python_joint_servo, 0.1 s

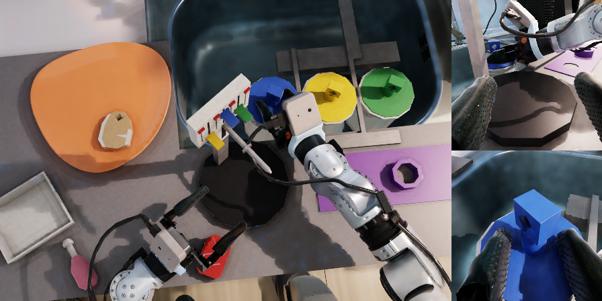R joints -32 -25 20 11 37 25 -12, 420 -118 31, 91 18 -37, 19 -98 -2, 40. L joints -4 24 -12 -4 -25 -5 -49, 262 26 77, 44 -90 4, -90 -44 0, 69. Camera 163 45 803, 25 -7 -97, -28 -96 0
right.servo_j([-0.551, -0.435, 0.348, 0.196, 0.652, 0.438, -0.209])
right.gripper.move(0.040)
left.servo_j([-0.075, 0.424, -0.211, -0.068, -0.437, -0.095, -0.850])
left.gripper.move(0.069)

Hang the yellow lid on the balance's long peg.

right.servo_j([-0.557, -0.443, 0.337, 0.156, 0.670, 0.490, -0.226])
left.gripper.move(0.070)
